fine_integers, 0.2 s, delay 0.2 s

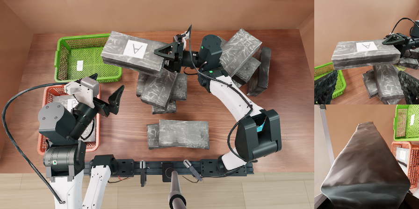R 383 36 335, 12 99 -2, -2 -2 -100, 48. L 248 186 405, 88 -45 -17, -45 -89 3, 88. Camera 15 26 913, 31 2 -95, 0 -100 -2
38344,3589,33542,-15868,1116,-813,4753,24824,18564,40507,21335,-4824,17796,8812

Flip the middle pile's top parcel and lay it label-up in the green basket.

37359,3734,34797,-15717,660,-445,367,24996,19101,40432,21567,-4714,18136,8776
